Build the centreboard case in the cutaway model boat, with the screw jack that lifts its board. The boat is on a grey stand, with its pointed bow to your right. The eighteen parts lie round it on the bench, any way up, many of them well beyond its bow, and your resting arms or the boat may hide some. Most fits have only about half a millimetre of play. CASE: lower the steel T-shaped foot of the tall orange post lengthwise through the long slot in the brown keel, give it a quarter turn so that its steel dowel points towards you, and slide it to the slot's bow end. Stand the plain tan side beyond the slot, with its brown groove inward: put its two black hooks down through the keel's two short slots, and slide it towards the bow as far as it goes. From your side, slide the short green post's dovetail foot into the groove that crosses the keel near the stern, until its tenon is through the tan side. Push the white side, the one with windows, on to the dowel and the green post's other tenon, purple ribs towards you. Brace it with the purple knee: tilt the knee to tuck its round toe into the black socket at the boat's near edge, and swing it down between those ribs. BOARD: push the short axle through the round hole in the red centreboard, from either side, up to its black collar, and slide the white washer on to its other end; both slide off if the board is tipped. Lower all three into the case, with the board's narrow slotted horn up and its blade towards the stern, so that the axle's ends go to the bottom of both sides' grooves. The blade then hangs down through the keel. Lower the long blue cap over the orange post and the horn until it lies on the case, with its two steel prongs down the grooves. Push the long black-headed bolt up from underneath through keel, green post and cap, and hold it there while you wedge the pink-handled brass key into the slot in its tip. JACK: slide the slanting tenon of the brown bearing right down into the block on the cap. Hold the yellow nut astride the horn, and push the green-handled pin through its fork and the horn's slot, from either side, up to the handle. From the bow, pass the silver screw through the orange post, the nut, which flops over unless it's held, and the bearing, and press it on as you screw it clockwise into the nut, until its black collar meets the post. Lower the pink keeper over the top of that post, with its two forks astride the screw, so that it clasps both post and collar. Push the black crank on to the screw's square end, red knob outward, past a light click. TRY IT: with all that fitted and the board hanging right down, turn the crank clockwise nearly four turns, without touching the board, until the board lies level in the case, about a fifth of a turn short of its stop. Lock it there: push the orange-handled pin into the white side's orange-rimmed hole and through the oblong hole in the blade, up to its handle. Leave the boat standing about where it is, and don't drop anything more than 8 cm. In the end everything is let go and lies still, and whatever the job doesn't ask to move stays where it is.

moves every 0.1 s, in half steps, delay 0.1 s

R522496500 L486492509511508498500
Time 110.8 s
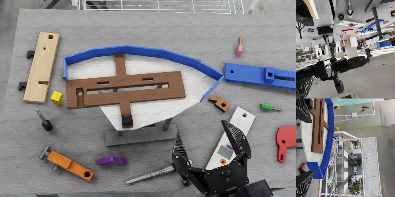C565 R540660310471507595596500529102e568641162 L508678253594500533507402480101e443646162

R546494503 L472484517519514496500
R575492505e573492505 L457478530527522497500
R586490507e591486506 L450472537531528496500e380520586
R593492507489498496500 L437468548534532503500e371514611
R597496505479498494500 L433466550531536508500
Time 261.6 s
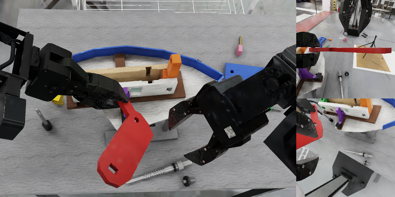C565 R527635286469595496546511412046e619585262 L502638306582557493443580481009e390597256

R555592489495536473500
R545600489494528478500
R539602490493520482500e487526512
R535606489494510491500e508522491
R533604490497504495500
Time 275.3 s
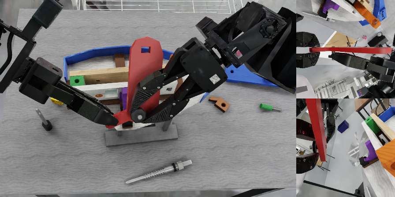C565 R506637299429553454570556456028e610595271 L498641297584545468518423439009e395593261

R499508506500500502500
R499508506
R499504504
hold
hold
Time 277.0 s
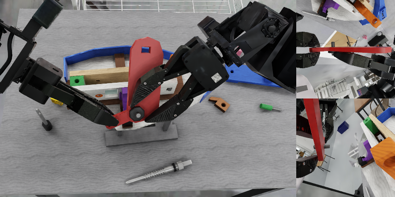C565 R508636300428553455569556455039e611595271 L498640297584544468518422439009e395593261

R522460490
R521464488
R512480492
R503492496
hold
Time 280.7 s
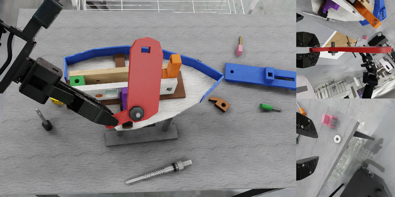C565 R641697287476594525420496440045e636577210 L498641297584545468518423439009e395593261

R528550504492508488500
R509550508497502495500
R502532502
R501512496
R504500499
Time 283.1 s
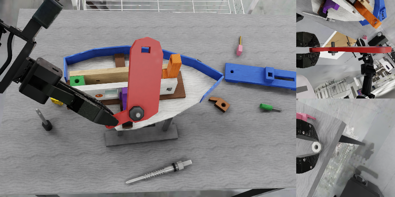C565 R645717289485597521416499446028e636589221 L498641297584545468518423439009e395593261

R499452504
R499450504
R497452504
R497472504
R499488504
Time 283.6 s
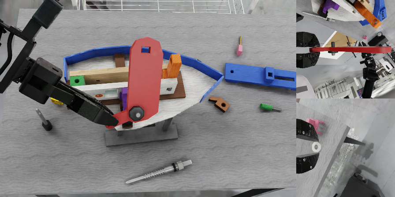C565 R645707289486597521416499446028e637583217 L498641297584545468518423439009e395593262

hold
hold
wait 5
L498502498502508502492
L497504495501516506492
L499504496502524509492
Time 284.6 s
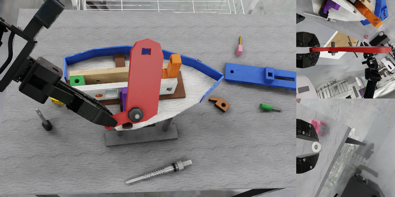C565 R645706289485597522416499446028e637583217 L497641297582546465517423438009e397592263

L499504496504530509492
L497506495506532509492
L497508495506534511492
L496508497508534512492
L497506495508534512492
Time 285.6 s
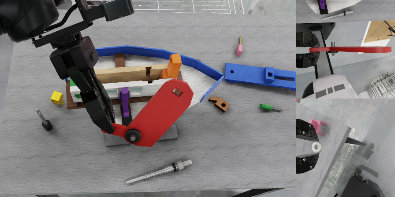C565 R645706289485597522416499446028e637583217 L496644294540563433488431428009e421580278

L498502500510536510492
L498504500510534510492
L498502500511536508492
L500500502513536509492e550466504
L500500502513536509492e551462502
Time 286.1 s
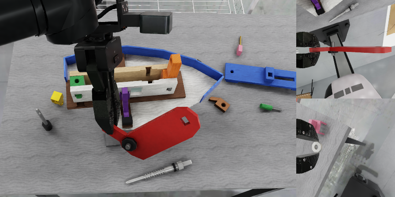C565 R645706289485597522416499446028e637583217 L496645294511571431469436429009e433576280

L499498504514536509492
L499500504514536509492
L502498502515538507492
L502498500515538507492
L502496502515538507492
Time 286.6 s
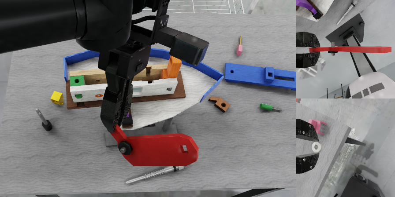C565 R645706289485597522416499446028e637583217 L496645295485580442450443435009e443569280

L504496503515538505492e535464491
L504496503515538505492e531462490
L503494507517538506492
L505496507516538503492
L507494506516540501492
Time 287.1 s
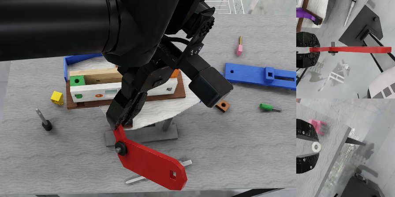C565 R645706289485597522416499446028e637583217 L497644296465586463432449448009e450562279

L509494506518540500492
L511492506518538500492
L511492506516538499492
L513492507517540497492
R483490505504494501490 L513490507519540496492
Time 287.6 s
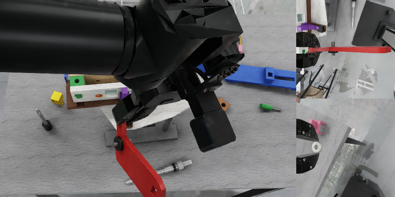C565 R645706289485597522416499446028e637582216 L500643298456590491416456467009e451556277

R463480509509486504490 L511488508519538496492
R440468516516478509490 L511488508517538495492
R428464514520474512490 L513490509518538493492
R415458515523474515490 L513490509516538491492
R405452517525472519490 L513490509516538491492
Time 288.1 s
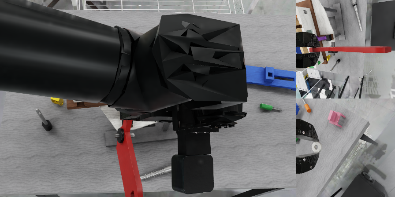C565 R633698293475592531426502433028e636578212 L503641301463591520407464492009e448550274

R405450517526476524490 L514488511516536491492
R409452516525480526490 L514488509516536491492
R414456513523484527490e500492502 L514488511515536489492e453510503
R415454515523488529490e500498508 L514490509515536489492e446518505
R421458515521492529490 L517494508513536486492
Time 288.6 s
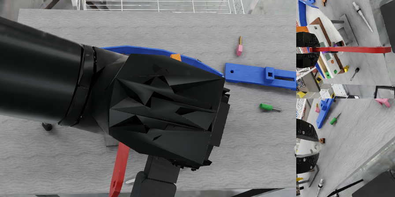C565 R608685298449574544439505421028e636576208 L507639304482589543406472519009e439547272

R423460515520494531490 L519492506511536486492
R423460515520498533490 L514490509511534484492
R423460515520500533490 L514490511511534484492e442518494
R423460515520502533490 L512492511509534486492e442522494
R423458515518504534490 L519492508508532483492
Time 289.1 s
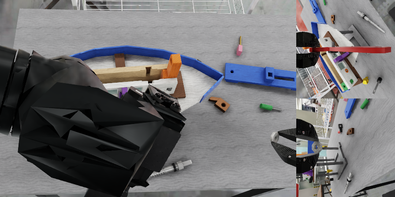C565 R588673303430547554440504420028e636580211 L512637307510584553414481547009e426550270

R423458515516508534490 L518490510508532483492
R421458515516510534490 L516492509508532483492
R422460513515512536490 L514492513508530483492
R424462511513514535490 L514494511506530483492
R422462511514516533490 L518494514504530482492
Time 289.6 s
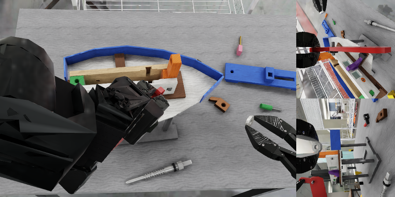C565 R569661308426515566433497426028e636590218 L517634309539576551429489570009e414555268

R424460511514516533490 L519494516502530482492
R424460511511518535490 L539488537502520488492
R426462511510520533490 L559484553502510492492
R427462510510520531490 L568488557501506494492e556514538
R431460510510520529490 L559498559e560518537
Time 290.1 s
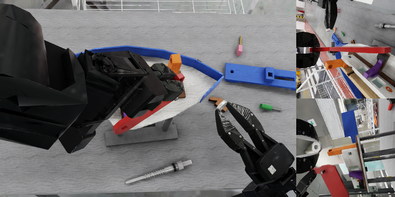C565 R550650312440486579423484438028e632606229 L528632317557570543443495582009e413558269

R439468518509516524490e467574524 L537510548
R445476528506514520490e466566516 L514514542
R474490519502510509490 L499512526
R491496504 L498506508
R502504500
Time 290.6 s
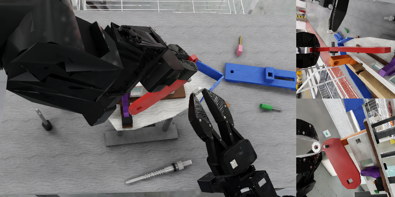C565 R538643316453473584419475446028e625620236 L533634327557570543443496582009e421561274

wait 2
R497502504
R494500509
R491500513
R489498512
R489498512500500502490
R494498509
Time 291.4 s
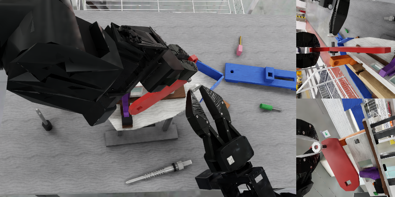C565 R536644319453473584419475447028e625621236 L534634327557570543443496582009e421562274

R497500504
hold
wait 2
L497500504
L497502505502498502492
R497502504 L494502509
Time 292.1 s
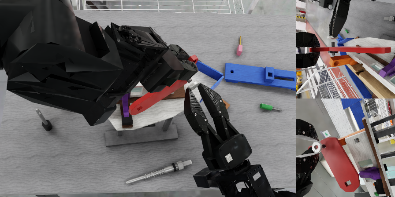C565 R536643319453473584419475447028e624621237 L534634327557570543443495582009e421562274

R496502507 L494500509
R496502509 L494498507
R496502507498500498490 L495498505
R494502507 L495498503
R494500507 L497498504
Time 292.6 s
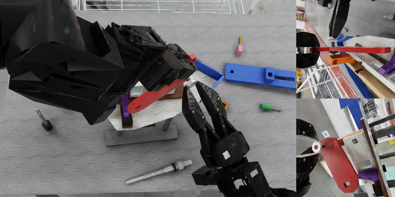C565 R535644321453474584419475447028e624622238 L533635328556570544443495582009e421562274

R497500504 L497498504
L498498502
L498498502
L497498504
L498498502
L498498502
L497498504
L497498504
L498498502
L498498502
L497498504
L497498504
L498498502
R500502498496500497490 L498498502
R503502496 L497498504
R500500500 L497498504
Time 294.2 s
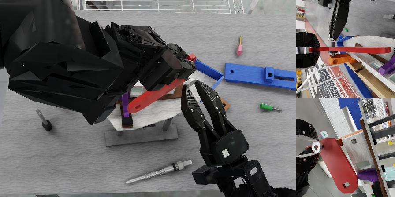C565 R535644322453476585419475447028e624621238 L533635328556570544443495582009e421562274

R497500504 L498498502
R497500505 L498498502
R495500505 L497498504
R495500505 L497498504
R495500505 L498498502
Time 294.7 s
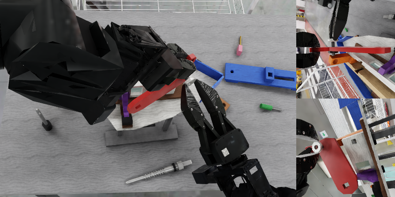C565 R534645322453476585419475447028e624621238 L533635328556570544443495582009e421562274

R496500507 L498498502
R496498507 L497498504
R497498505 L498498502
L498498502
L497496504
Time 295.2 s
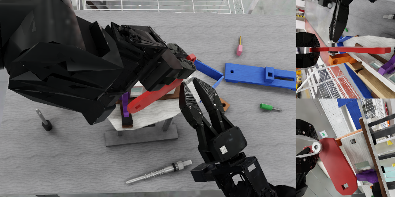C565 R534645323453476585419475447028e624621239 L533635328556570544443495582009e421562274

L497496504
L498498502
L497498504
L497496504
L497496504
L497498504
L497498504
L497496504
L497496504
L497498504
R500500500500500500507 L497498504
L497496504
L497496504
L497498504
L497498504
R498500502 L497496504
R497500505 L497496504
R496500507 L497498504
R494500507 L497498504
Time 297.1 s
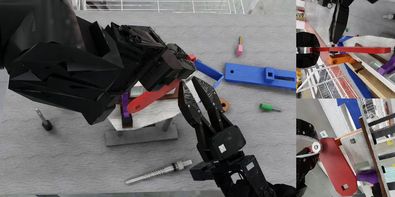C565 R533645324453476585419475447028e623622239 L533635328556570544443495582009e421562274

R494500507 L497496504
R494500507 L497496504
R497500504 L497496504
L500498502
hold
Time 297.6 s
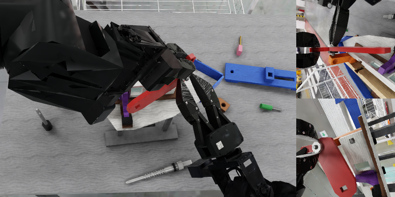C565 R532645326453476585419475447028e622622240 L533635328556570544443495582009e421562274

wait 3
R500500500500502500514
R500500500500502500512
R498500500500500500509
hold
hold
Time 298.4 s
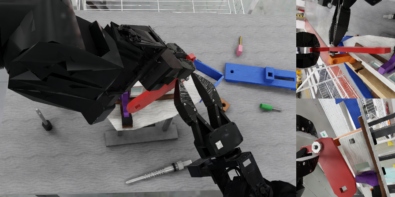C565 R532645326453476585418475448038e622622240 L533635328556570544443495582009e421562274

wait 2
R506500489
R513502478
R521506468
R521508466
R519506469
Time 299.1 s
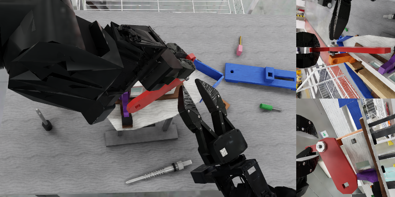C565 R534645321453475585418476448039e624621238 L533635328556570544443495582009e421561274

R512504480
R511504484
R511502484
R511504484
R509504486
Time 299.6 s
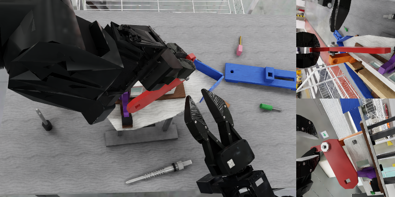C565 R537645317453476585418475448039e625620235 L533635328556570544443495582009e421561274

R509504486
R509504486
R508502489
R506502493
R503500496
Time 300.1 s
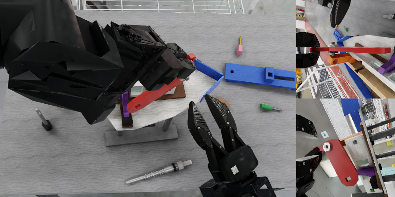C565 R539646314453476585418475448039e627619234 L533635328556570544443495582009e421561274

hold
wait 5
R500478498501494494500 L504480493500502502492
R498456498503488486500 L507462487499504504492
R498434502506484479500 L504436493501508504492
R494424499507480477500 L496424499499510506492
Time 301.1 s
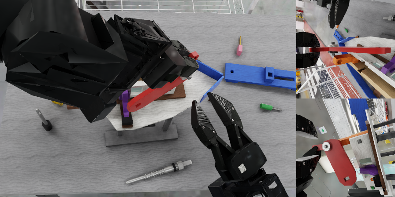C565 R539640313446478582420482443039e630611231 L533630326556571542445494583009e422557273

R496416499507480477500 L488412510498514508492
R494414499507478477500 L483408513498516510492
R494422499508482481500 L465428523497522514492
R496434499508486483500 L453448529494530517492e526474493
R496464499504492491500 L452502533494526519492e521502508
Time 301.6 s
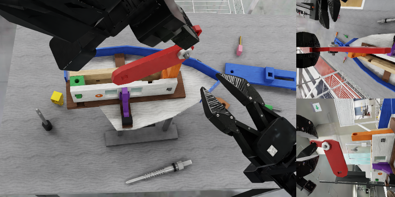C565 R538622312429487569430500429039e636590221 L528611328555578529462493592009e426546268

R500484502 L464542527495522515492
L476556509494516511492
L480562508496510507492
L487566503496510507492
L486568499494510509492
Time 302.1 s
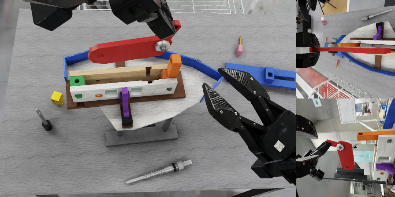C565 R538619312427488568431503427039e637587219 L521619333551584518478492597009e429549271

L492556498497506505492
L494546501
L493542496498502502492
L493534496
L495528497
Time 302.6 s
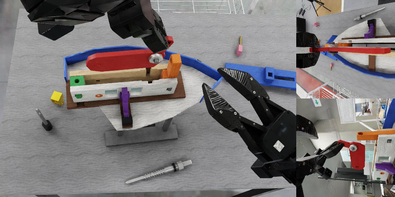C565 R538619312427488568432503427039e637587219 L520630334549586515482493598009e429553273

L495524497
L494522499498502502492
L494522499
L496522499
L496522497
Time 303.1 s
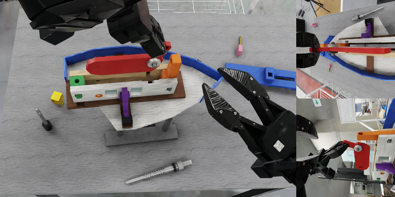C565 R538619312427488568432503427039e637587219 L520634334549586514483493598009e429556274

L496516497e497518505
L496512497e497514505
L499504496
L498504498
L498504498
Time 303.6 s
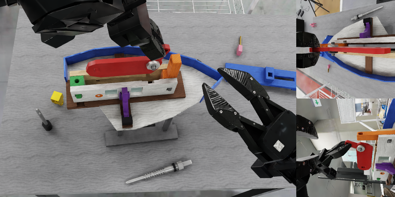C565 R538619312427488568432503427039e637587219 L520636334549586514483494598009e429558275

L498504498
L498504498
L498504498
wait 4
L496500497
L496502497
L498508498500498498492
L498514500
L500518498499500496492
L500518500
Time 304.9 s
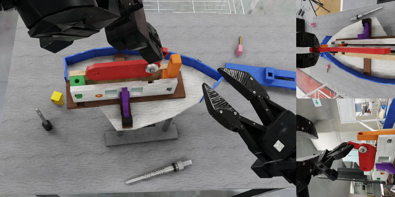C565 R538619312427488568432503427039e637587219 L519638333550586514483494598009e427559275

L496520501501500496492
L498518500
L496520499501500496492
L498520500
L496520501499500496492
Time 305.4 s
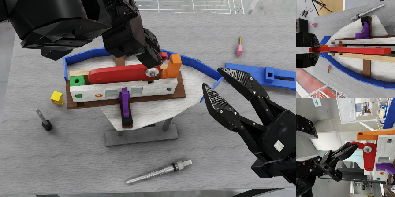C565 R538619312427488568432503427039e637587219 L519643333553584514483494598009e424563275

L500516500
L498514500
L500512498500500498492
L498514500
L496514499500500498492
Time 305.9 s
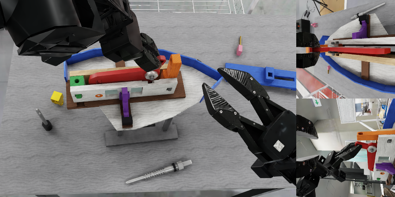C565 R538619312427488568432503427039e637587219 L519646333555582514482495598009e422565275

L498508500
hold
hold
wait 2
L500506502501500496492
L498512502501500494492
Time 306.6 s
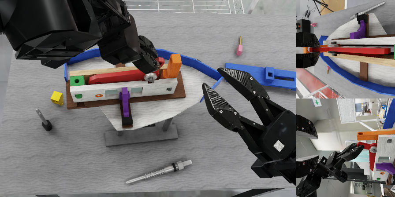C565 R538619312427488568432503427039e637587219 L519647333556582515482495598009e421567275

L494518499499500494492
L498516498499500494492
L498516498501500494492
L498516498501500494492
L496516497499500494492
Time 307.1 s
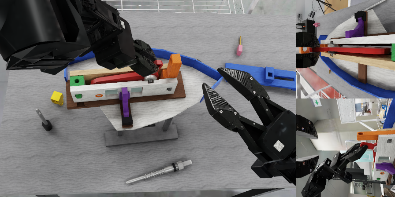C565 R538619312427488568432503427039e637587219 L518651333561578515482495598009e417571275

L496516499499500494492
L498512500
L498512498499500496492
L498512498501500494492
L496510497
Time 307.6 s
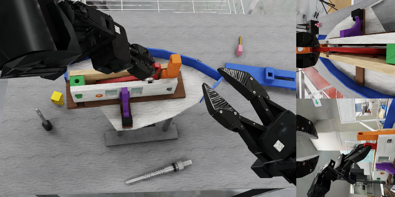C565 R538619312427488568432503427039e637587219 L518654333564575516482495598009e414574274

L498506498
hold
hold
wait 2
L498500500500500492492
L496498499501500484492
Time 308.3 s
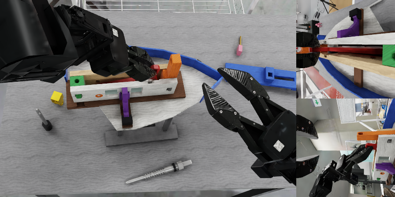C565 R538619312427488568432503427039e637587219 L517655333566574516482495598009e412576273

L493500496502500482492
L493500494502500482492
L493500496502500480492
L493502496502500480492
L493502496502500480492
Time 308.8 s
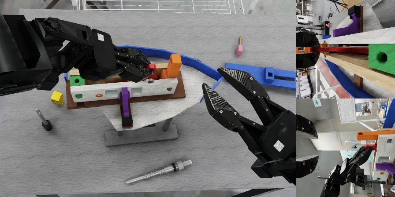C565 R538619312427488568432503427039e637587219 L516654333577561518481496598009e404583269

L493502496502500480492
L493502496502500480492
L493502496502500478492
L492502498502500478492
L490504498502500478492
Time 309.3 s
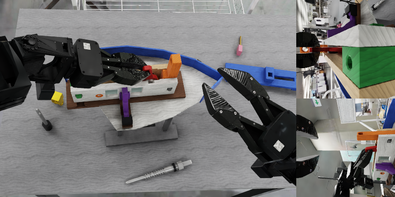C565 R538619312427488568432503427039e637587219 L514655332587545519480497598009e399592265

L490504500502500478492
L490506500502500478492
L494504501501500486492
L498504502
L500502500
